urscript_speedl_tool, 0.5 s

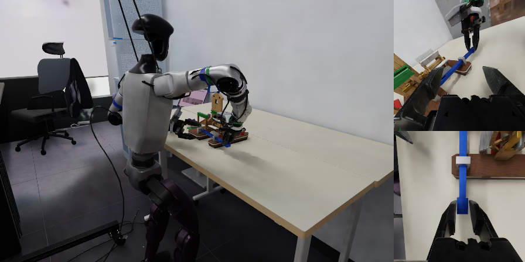R 118 379 934, -26 89 37, 83 1 56, 20. L -2 355 1008, 96 11 -25, -27 41 -87, 74. Camera 424, 0 33 94, 100 0 0

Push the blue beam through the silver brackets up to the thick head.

speedl(in_tool([0.010, -0.001, 0.005, -0.02, -0.01, 0.01]), a=5) # right
rq_move(228) # right
speedl(in_tool([0.000, 0.000, 0.000, 0.00, 0.00, 0.00]), a=5) # left
rq_move(23) # left
